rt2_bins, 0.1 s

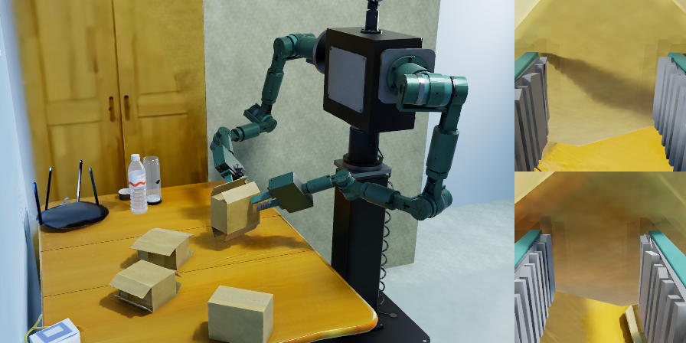R 374 -122 150, 16 87 -47, 62 28 73, 31. L 326 -9 150, 74 -54 -40, -61 -28 -74, 36. Camera 946 1674 915, -32 -88 -34, -94 34 0

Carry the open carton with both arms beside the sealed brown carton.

0 128 128 128 128 128 128 159 128 128 128 128 128 128 145
